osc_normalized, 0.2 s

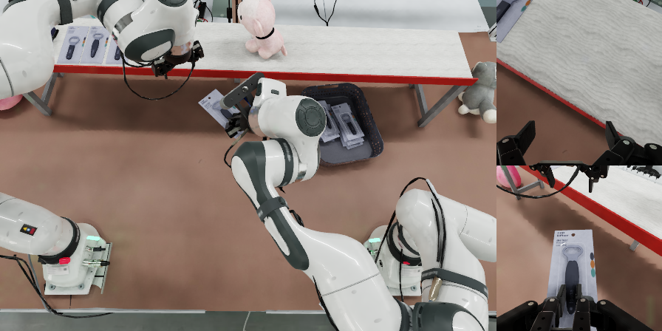R 302 1 324, 48 43 -77, 69 -72 3, 17. L 468 171 329, 27 15 -95, 49 -87 0, 89. Camera -165 -25 1075, 40 -2 -92, 0 -100 2

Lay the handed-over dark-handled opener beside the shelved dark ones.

[0.001, -0.007, -0.001, 0.008, 0.003, 0.002, 1.00, -0.110, -0.128, 0.002, 0.001, -0.011, 0.085, -1.00]
